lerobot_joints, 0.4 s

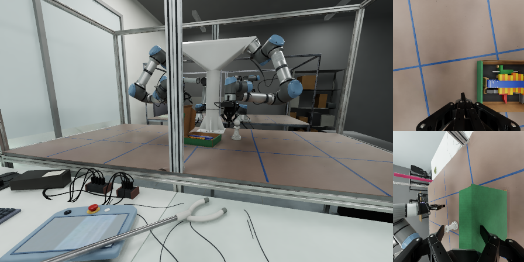R joints 41 -70 107 -37 122 -264, 432 -114 263, 13 70 -70, -12 -69 -71, 88. L joints -42 -125 -99 -85 -118 -49, 492 201 145, 0 0 -100, -18 -98 0, 0. Camera 1688 256 341, -95 -23 -20, -24 97 0
{"right_j1.pos": 41.4, "right_j2.pos": -70.4, "right_j3.pos": 106.7, "right_j4.pos": -36.7, "right_j5.pos": 122.1, "right_j6.pos": -263.8, "right_grip.pos": 100, "left_j1.pos": -41.9, "left_j2.pos": -124.7, "left_j3.pos": -99.3, "left_j4.pos": -84.6, "left_j5.pos": -117.8, "left_j6.pos": -48.8, "left_grip.pos": 0}

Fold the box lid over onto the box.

{"right_j1.pos": 39.9, "right_j2.pos": -66.4, "right_j3.pos": 104.2, "right_j4.pos": -38.5, "right_j5.pos": 120.7, "right_j6.pos": -263.8, "right_grip.pos": 100, "left_j1.pos": -41.9, "left_j2.pos": -124.7, "left_j3.pos": -99.3, "left_j4.pos": -84.6, "left_j5.pos": -117.8, "left_j6.pos": -48.8, "left_grip.pos": 0}
